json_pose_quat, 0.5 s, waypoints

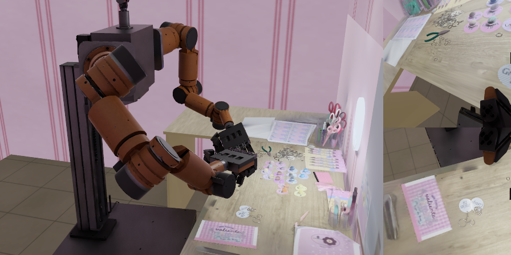R 495 -212 115, -16 15 -98, -89 -44 8, 51, tips -96 -73 150, -103 -125 153, -79 -143 151, -37 -90 44, -19 -109 35. L 510 147 18, 14 36 -92, 81 -57 -10, 51, tips -96 74 149, -103 121 142, -79 144 151, -37 91 43, -18 109 35. Base. Camera 585 -1640 856, -15 93 -34, 99 16 0
{"right": {"position": [0.495, -0.212, 0.115], "rotation": [0.019, -0.842, 0.528, 0.109], "gripper": 0.051, "thumb": [-0.096, -0.073, 0.150], "index": [-0.103, -0.125, 0.153], "middle": [-0.079, -0.143, 0.151], "ring": [-0.037, -0.090, 0.044], "little": [-0.019, -0.109, 0.035]}, "left": {"position": [0.510, 0.147, 0.018], "rotation": [0.130, -0.875, -0.443, -0.147], "gripper": 0.051, "thumb": [-0.096, 0.074, 0.149], "index": [-0.103, 0.121, 0.142], "middle": [-0.079, 0.144, 0.151], "ring": [-0.037, 0.091, 0.043], "little": [-0.018, 0.109, 0.035]}, "base": [0.000, 0.000, 0.000]}

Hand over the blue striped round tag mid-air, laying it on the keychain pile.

{"right": {"position": [0.495, -0.212, 0.114], "rotation": [0.020, -0.841, 0.529, 0.110], "gripper": 0.050, "thumb": [-0.096, -0.072, 0.150], "index": [-0.103, -0.124, 0.153], "middle": [-0.079, -0.142, 0.151], "ring": [-0.037, -0.090, 0.043], "little": [-0.019, -0.109, 0.034]}, "left": {"position": [0.487, 0.146, 0.018], "rotation": [0.129, -0.877, -0.439, -0.148], "gripper": 0.050, "thumb": [-0.096, 0.073, 0.150], "index": [-0.103, 0.121, 0.141], "ring": [-0.037, 0.091, 0.042]}}
